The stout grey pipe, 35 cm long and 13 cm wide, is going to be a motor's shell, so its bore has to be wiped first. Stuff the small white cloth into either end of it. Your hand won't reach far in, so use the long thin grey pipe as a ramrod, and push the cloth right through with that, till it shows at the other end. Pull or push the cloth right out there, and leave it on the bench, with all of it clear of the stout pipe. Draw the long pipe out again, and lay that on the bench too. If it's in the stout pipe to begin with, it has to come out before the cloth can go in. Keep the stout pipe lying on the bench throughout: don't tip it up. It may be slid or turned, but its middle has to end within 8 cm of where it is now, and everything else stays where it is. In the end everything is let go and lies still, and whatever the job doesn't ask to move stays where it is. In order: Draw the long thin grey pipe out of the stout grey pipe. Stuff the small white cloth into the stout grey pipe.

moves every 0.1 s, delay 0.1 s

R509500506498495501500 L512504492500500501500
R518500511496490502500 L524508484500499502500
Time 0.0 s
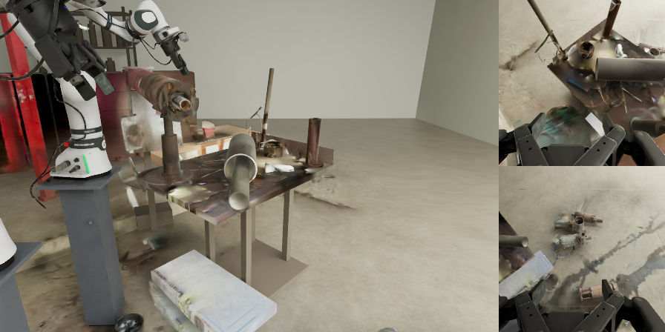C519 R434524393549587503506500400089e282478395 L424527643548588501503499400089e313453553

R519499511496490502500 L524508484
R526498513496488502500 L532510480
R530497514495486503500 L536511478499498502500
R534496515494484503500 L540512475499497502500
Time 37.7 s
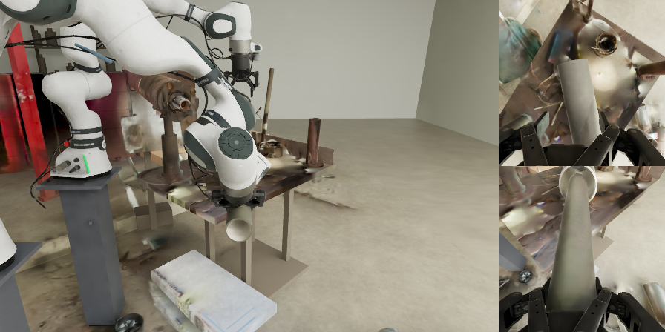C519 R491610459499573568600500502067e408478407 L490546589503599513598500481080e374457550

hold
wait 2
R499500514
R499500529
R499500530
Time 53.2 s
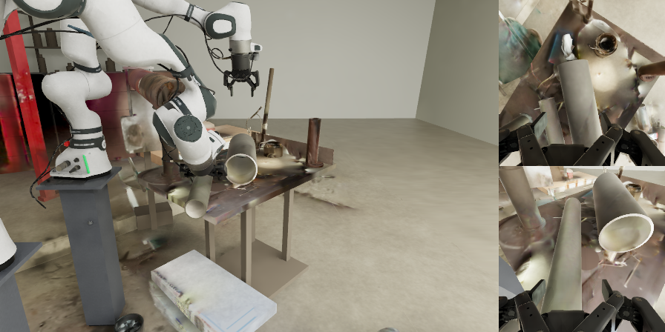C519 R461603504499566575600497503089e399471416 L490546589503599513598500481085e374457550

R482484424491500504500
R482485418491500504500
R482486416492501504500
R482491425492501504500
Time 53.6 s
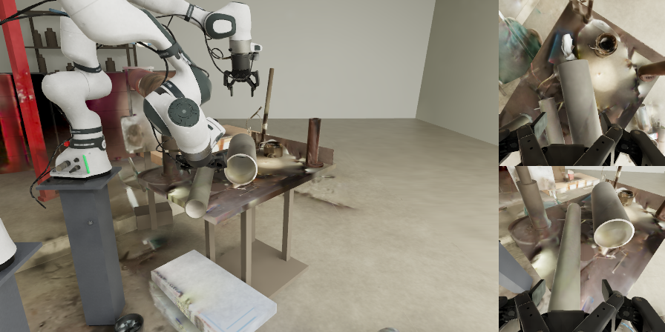C519 R462591488499566575600496504089e388462410 L490546589503599513598500481085e374457550

R482496435492501504500
R482507455492501504500
R483515472492501505500
R484522483492501505500
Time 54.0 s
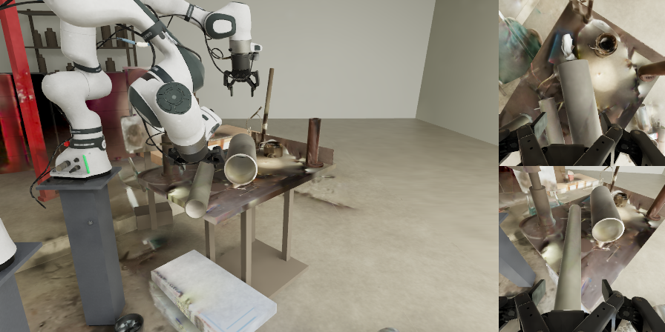C519 R462583473500566575600496504089e379456406 L490546589503599513598500481085e374457550

R486525487492501505500
R487526487493501504500
R488526487493501504500
R492523489493501503500
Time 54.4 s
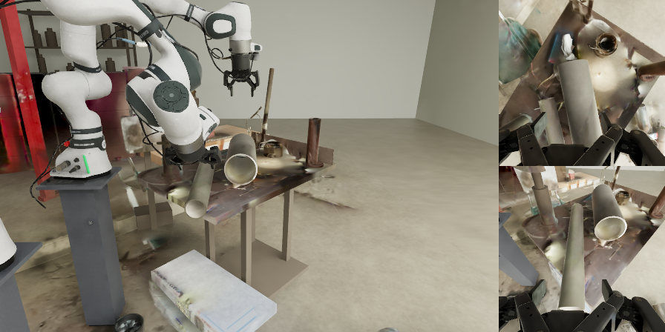C519 R459584472498567574600498504089e378456406 L490546589503599513598500481085e374457550

R497518491495501502500
R502511496497501501500
R503506499
R504503500
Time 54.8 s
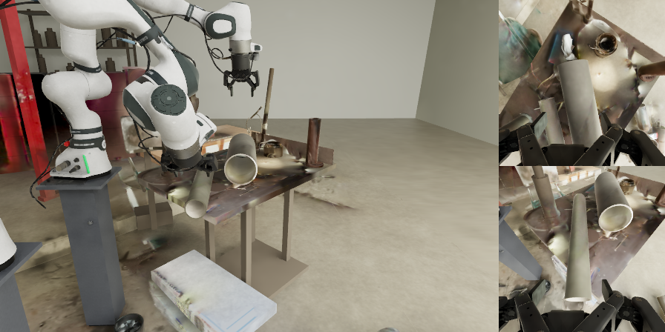C519 R457588469497571571600501503089e378456406 L490546589503599513598500481085e374457550

R504500501
R504499501
R503498502
R502499501
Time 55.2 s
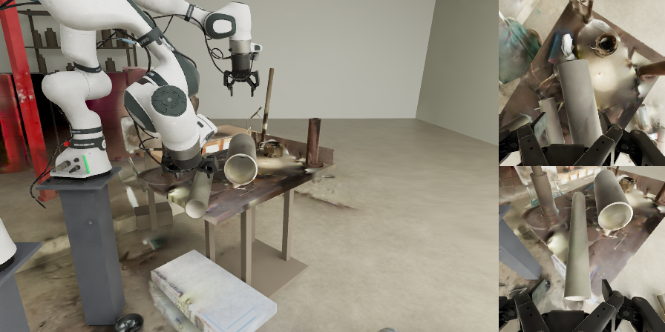C519 R457589469497571570600501503089e379456406 L490546589503599513598500481085e374457550

hold
hold
hold
hold
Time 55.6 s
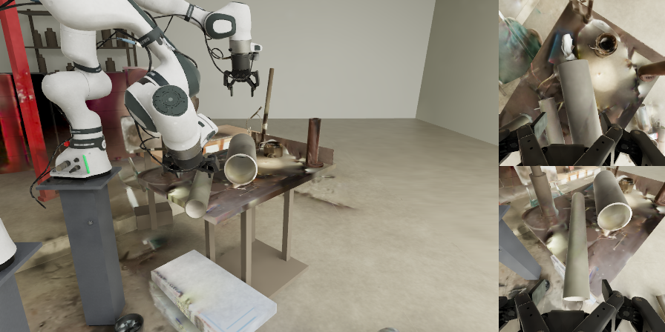C519 R458589469498571571600500503089e379456406 L490546589503599513598500481085e374457550

hold
hold
hold
hold
